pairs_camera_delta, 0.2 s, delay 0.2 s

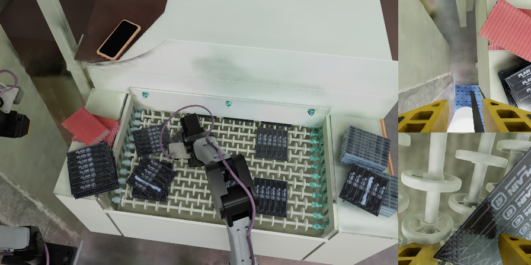R -10 70 1226, -4 16 99, -10 -98 15, 51. L -491 -18 939, 6 9 99, 99 13 -7, 29. Camera 1213, 0 -52 -86

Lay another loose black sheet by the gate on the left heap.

R: position x=+3 y=+9 z=-8 rotation rx=+1.7 ry=+0.1 rz=-0.6 grip=-39 | L: position x=+0 y=+0 z=+0 rotation rx=+0.1 ry=+0.0 rz=+0.0 grip=+1
